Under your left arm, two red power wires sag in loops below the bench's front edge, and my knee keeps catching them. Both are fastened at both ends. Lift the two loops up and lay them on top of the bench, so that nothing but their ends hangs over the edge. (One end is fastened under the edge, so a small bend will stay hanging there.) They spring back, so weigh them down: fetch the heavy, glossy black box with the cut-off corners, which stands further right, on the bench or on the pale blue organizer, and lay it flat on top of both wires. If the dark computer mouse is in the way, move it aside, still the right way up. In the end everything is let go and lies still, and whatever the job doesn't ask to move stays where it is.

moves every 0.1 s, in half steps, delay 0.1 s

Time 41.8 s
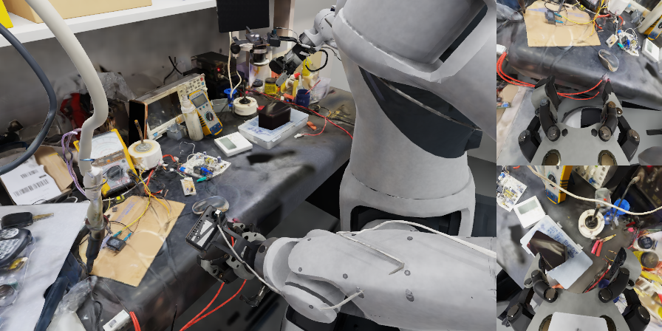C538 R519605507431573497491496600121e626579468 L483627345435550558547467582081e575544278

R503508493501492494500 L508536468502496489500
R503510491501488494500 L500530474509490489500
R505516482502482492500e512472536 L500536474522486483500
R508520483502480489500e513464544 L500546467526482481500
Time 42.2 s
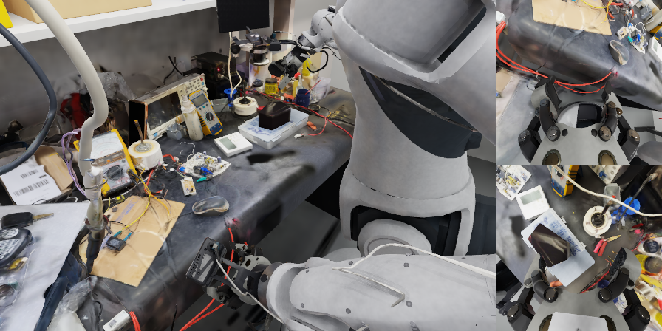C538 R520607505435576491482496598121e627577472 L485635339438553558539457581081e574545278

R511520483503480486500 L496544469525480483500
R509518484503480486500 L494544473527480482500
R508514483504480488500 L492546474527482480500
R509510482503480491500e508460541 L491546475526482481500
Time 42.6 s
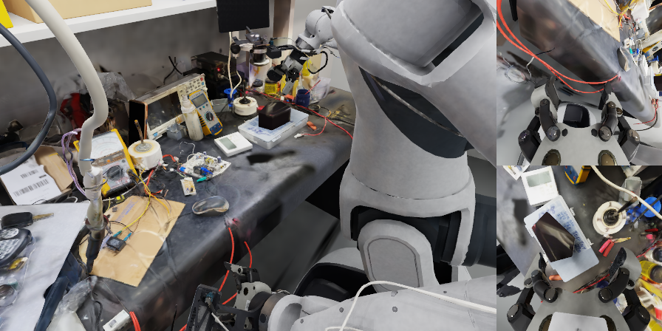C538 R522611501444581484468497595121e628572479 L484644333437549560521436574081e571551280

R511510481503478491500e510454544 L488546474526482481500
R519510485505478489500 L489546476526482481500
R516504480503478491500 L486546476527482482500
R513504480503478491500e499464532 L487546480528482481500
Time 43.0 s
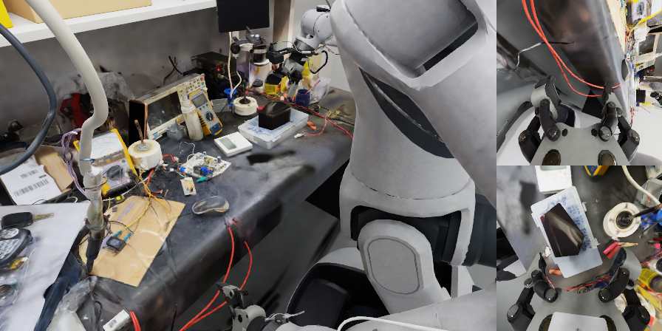C538 R524613496452585477453498588121e628565485 L482652328436546561501421561081e566557282

R511504481504480492500e499460534 L487548480526482481500
R512502492504488495500 L491528489515490490500
R505504489502488496500 L489524495513492491500
R501506487501486494500 L488528496517490489500
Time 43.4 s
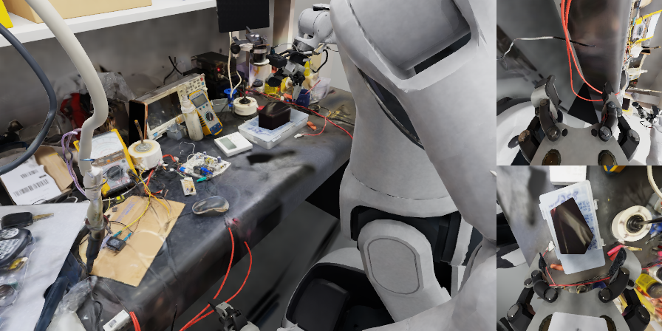C538 R526614493459587474443498582121e628560490 L480660324434544561486413547081e561564285

R499506488501486494500e487478520 L486530497516490487500
R498502494501492497500e494472521 L490516499508494494500
R503504501502494496500 L491512501507494496500
R499506498502494496500 L493514500508494494500
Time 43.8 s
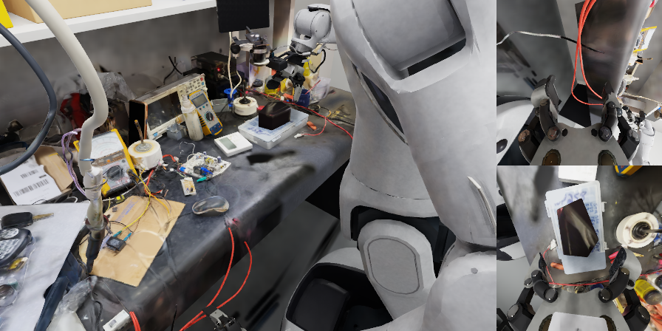C538 R526615491464589471437499578121e626557492 L478664324433542562479410539081e557567287

R497506495501494497500 L495516503508494494500
R496504493500494500500e493488512 L494514502508494494500
R498504494502494499500e494482513 L493512504508496494500
R503506501502494496500 L492512503507496496500
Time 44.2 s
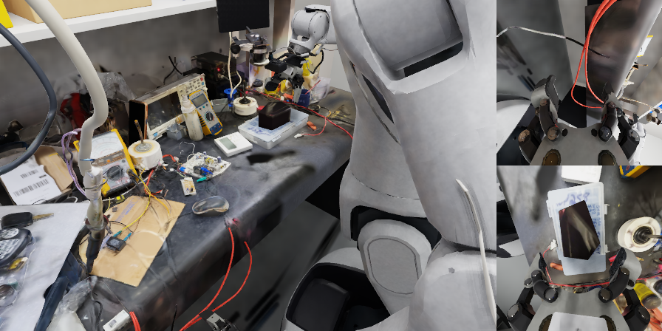C538 R526616490466589470433500575121e624557493 L477667324433541561473409532081e555570289

R500504500501494497500 L492512503507494496500e498518523
L497508502505496497500e503512519
R498502497 L497502499
hold
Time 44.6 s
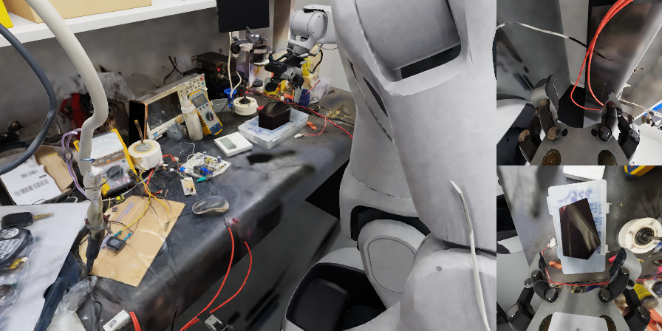C538 R526616490468590470431500573121e623556494 L476668324432541561470409528081e554572292

hold
hold
hold
R495510496 L489506509500500500467
R490520492500502500500 L479510519500500500467
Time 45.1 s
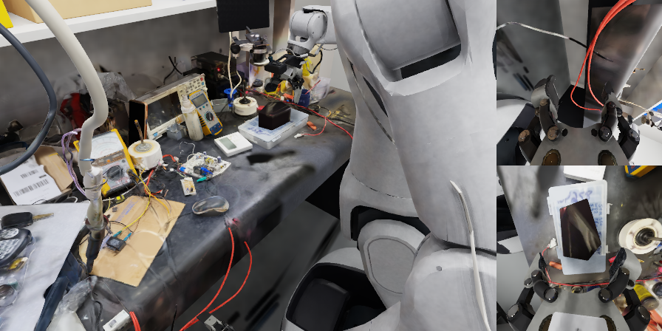C538 R526617490469590470431500573121e623556494 L476669324432541561470409528075e554573292

R485528488 L468512528500500500479
R487530487 L470514527500500500495
R488528486500502500500e489500502 L473512525
R494516492e497488509 L486508514
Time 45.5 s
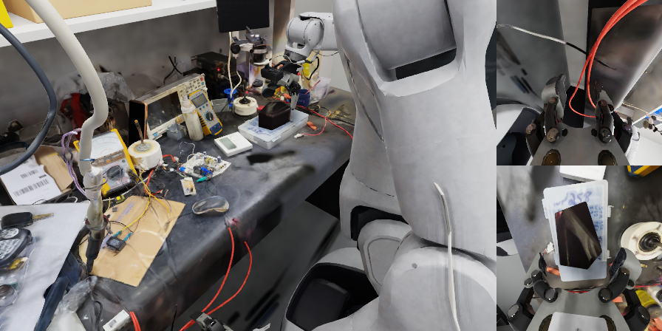C538 R523621489468590471432500573121e621560493 L471671328432541561470409528049e550575295

R497512499 L489506512
R494512502 L489508512
R492512496 L488508515e495512518
R494510494 L489506512e497510517
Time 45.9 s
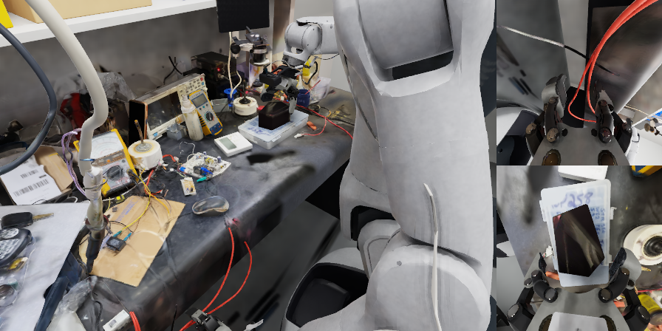C538 R522625487468590471432500573121e620559494 L468672331432541561470409528049e548577297

R495508496e496490508 L488504508
R495510496e495486511 L488504508
R498510504502502499500 L491506508
R497508502 L494506509
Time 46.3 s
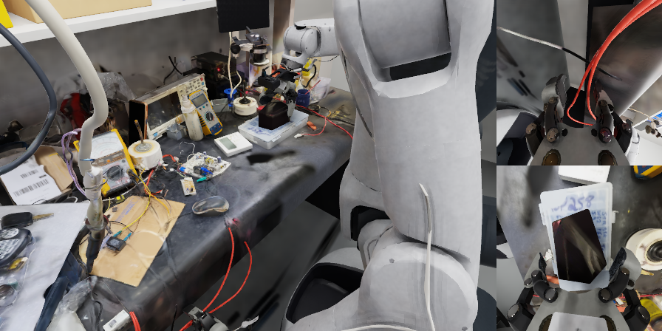C538 R521627486468590471432500574121e619558494 L466673333432541561470409527049e547579300

R497504499 L497504507
hold
hold
hold
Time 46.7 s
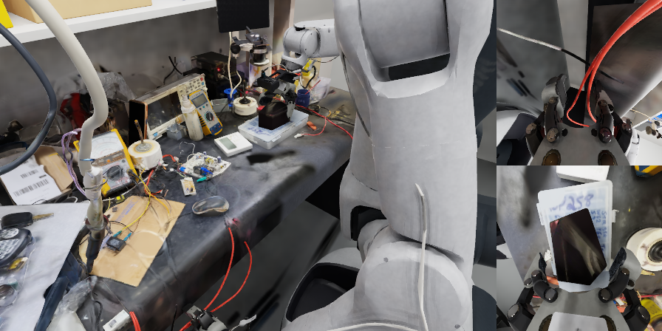C538 R521628486468590471433500574121e618559494 L465674334432541561470409527049e546579300

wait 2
R500500500500500500460 L500500500500498500460
R500500500500500500460 L500500500500498500460
R500500500500500500460 L501498502500500500465
R502500499500500500460 L502498499500500500484
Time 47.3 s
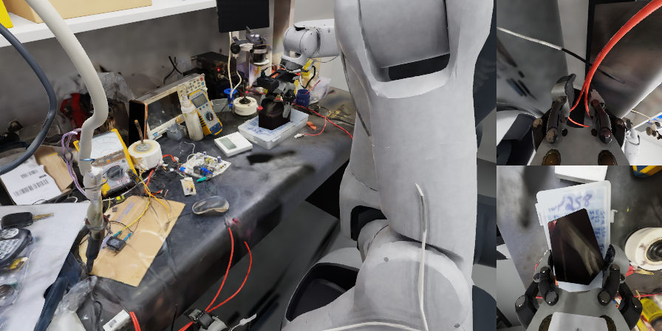C538 R521628486468590471433500574093e618559494 L465674334432541561470409527010e546579300

R502500499500500500460
R502500499500500500460
hold
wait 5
R515484490 L513488491499498498500
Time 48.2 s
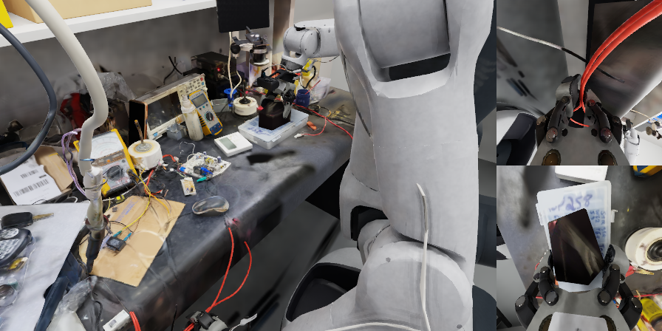C538 R521628486468590471433500574093e619558494 L465674334432541561470409527000e547578300

R528470481 L529476483497498495500
R529460464498502501490 L545466477496498493500
R525456455 L548460475496498493500
R521462452501502504460 L542464477
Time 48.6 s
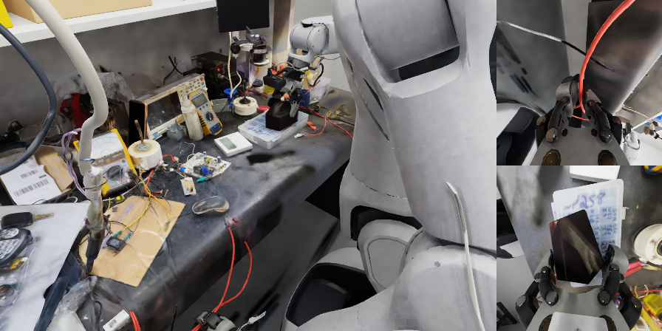C538 R527624480469591471434501575091e624554495 L471668331432545558466411529000e555574295

R512478449501506504460 L532462483495498496500
R501490440501510504460 L528456488494496494500
R498496425499508503490 L529448493497498495500
R497496449 L520470494
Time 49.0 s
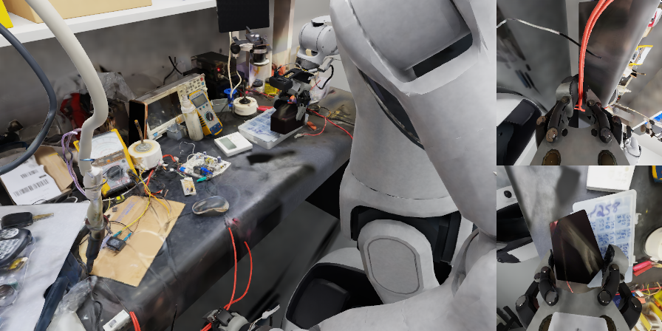C538 R530622469467591474439500579091e628552495 L477660327432549555462413531000e565565289

R489496447498504504490 L509466499498498497500
R483498442501510504490 L505454504494498494500
R482496418498508504490 L504442507495498496500
R485494445 L503462505
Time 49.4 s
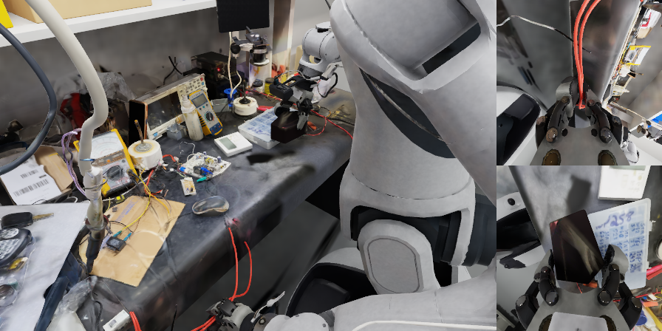C538 R530623458466591477443500582091e627556492 L479652327433553553458415533000e571558285

R474492450496498505490 L498464508498498497500
R464494445 L493456512497498495500
R456492426496498505490 L489444517498498497500
R466488453497498507490 L495466511e516486502
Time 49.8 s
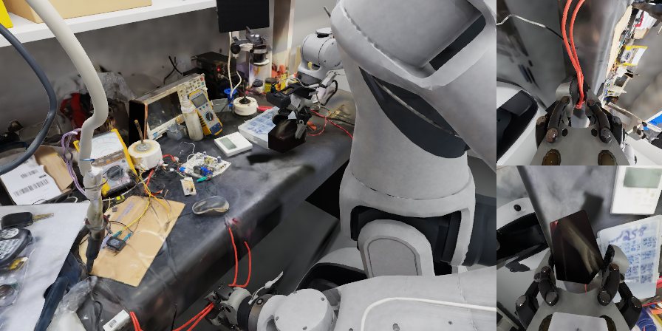C538 R527624447466591476443500582091e623564489 L478643329434556550455417534000e575553283

R460488457497498507490 L489470517497500495500
R450490454 L481468522494498492500
R441488436496498505490 L471452532494498494500
R457486457496498505490 L483470521
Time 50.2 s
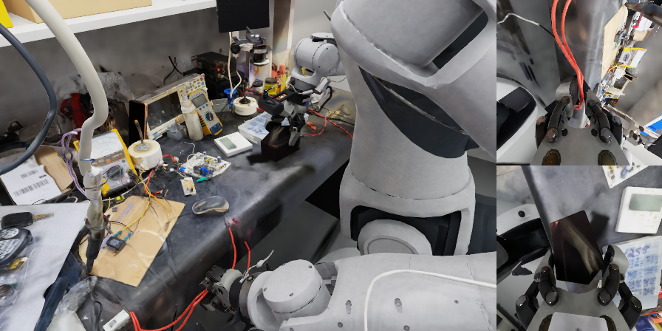C538 R521624437466591475442501582091e615571484 L475637332436561547450421536000e576551283

R456486459497498507490e454512492 L479476526497498495500
R450490454e440514489 L471484529492496488500
R441488440499496506490 L456468546494500494500
R457486461499496506490 L471478532
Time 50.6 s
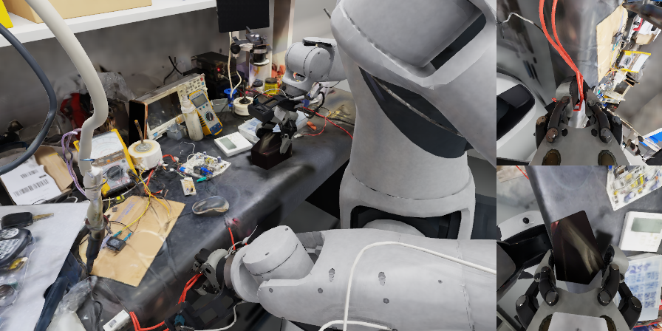C538 R513624428465590474441501581091e605576481 L471633337440568542444426538000e574553283

R459486460499498506490 L472486533497500495500
R450490454499498506490 L468494535492496488500
R442486435496496505490e429506480 L455482549494498492500
R458486458e447494497 L470486534
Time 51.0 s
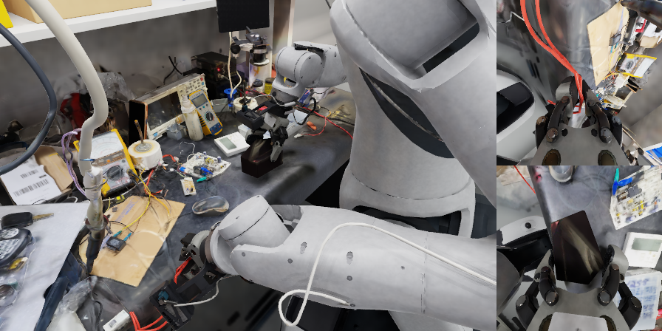C538 R506624419465590473440501580091e596579476 L465631343444574537439433541000e568559284

R457486461499498506490 L471496529497502495500
R449488452 L471512529491502487500
R442486435497498507490 L462510537491502487500
R457484457497498507490e452492486 L473504528496500493500
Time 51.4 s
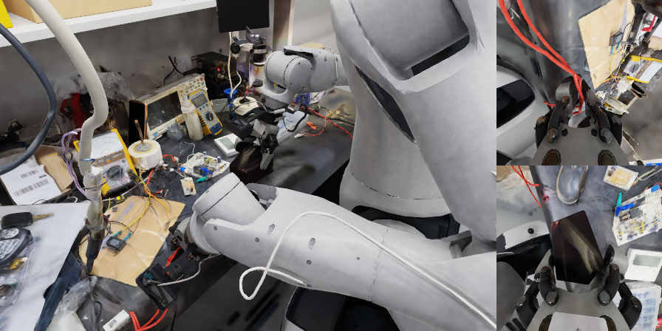C538 R499625410465589472439501579091e586579472 L460632348450580533434440545000e559566286

R459486460498498504490e450488490 L475508524497500495500
R450488454499496506490 L475520524492500488500
R444484441497496507490 L469518530492500488500
R459482456499498506490 L473510525496502493500e443512504
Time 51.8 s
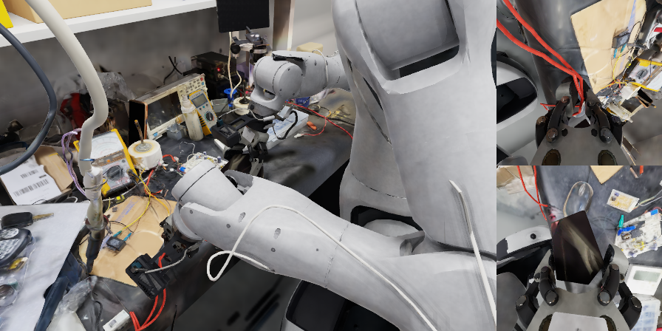C538 R492625401464589471438501578091e577579467 L455635353456585529429447547000e550572290

R462484465 L482508517e457498490
R465486468498500504490e462486487 L488510508
R466484467e463482491 L491510508
R469484475 L492508506
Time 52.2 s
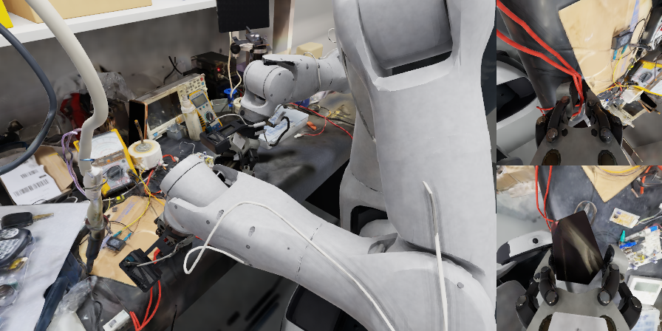C538 R487625395464589470437501578091e571578463 L453637355458586528428450548000e543574291

R474486479499498506490 L492506506e478492488
R478486481 L493504504e477490484
R479486483 L494504502
R478484486 L495504503
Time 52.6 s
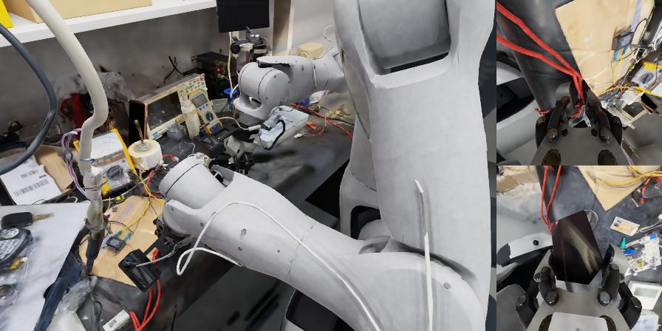C538 R484625391464588470437501577091e566576461 L452638356458586528428450548000e540573289

R478484486e479484502 L495504503
R478484486e478484503 L495504503e478488486
R481484489 L495502503e472484480
R484486491
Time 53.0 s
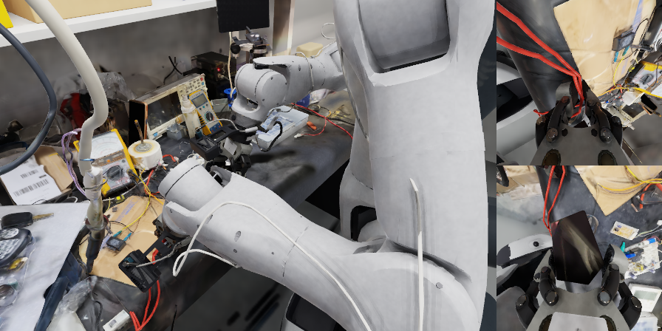C538 R482624389464588470436500577091e564575460 L451639357458586528428449548000e538572288

R488486493
R489486495
R489486495
R489486495
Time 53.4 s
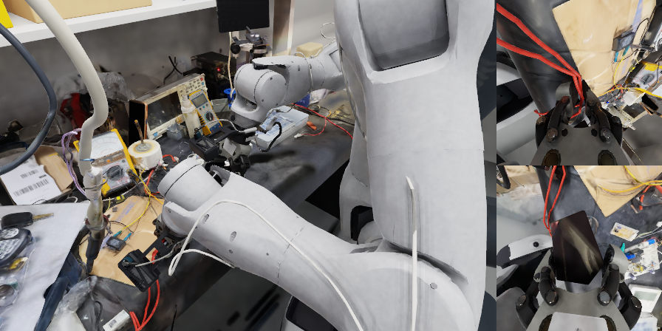C538 R482624389464588470436500577091e563575460 L451639357458586528428450548000e536571287

R491488497
R494492499
R496494498
R497496499
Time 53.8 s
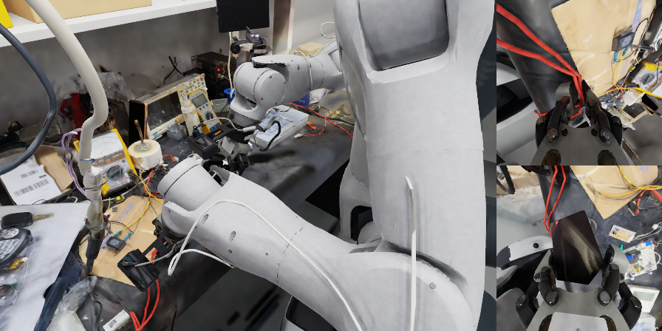C538 R481623388463588470436500577091e563574460 L451639357458586528429450548000e536571287

hold
hold
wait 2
L502498499499500498540
L503498498498500497540
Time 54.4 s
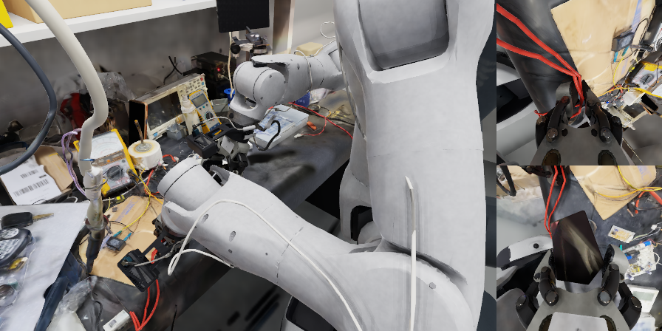C538 R481623388462587469437500577091e563574460 L451639357458586528428450549005e536571287

L505496497496500498540
L507494496495500496540e479484483
L512478492499500498538e485472469
L514462488502502503524
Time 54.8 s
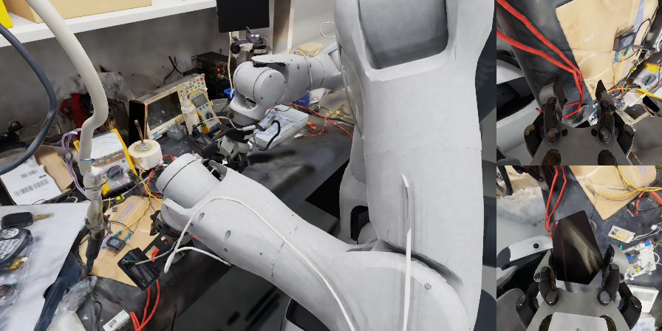C538 R481623388462587469436500577091e563574460 L452638356460588527427452549063e535569285

L524442479507500510509
L529424471510500515500e541430439
L537444454509504513500e542408429
L543470438505506511500
